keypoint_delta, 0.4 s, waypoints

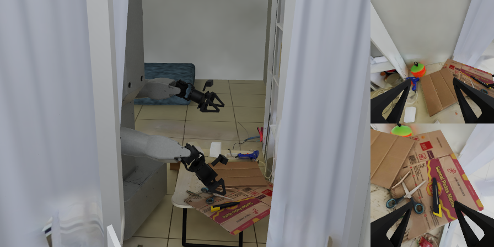R 134 849 1569, 58 79 21, 34 -1 -94, 89. L 162 635 1962, 88 35 -32, -34 0 -94, 89. Camera 940, 0 34 94, 100 0 0

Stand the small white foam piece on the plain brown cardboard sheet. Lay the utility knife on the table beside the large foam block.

R513505495487504503493508505 L512591551471565519458573523
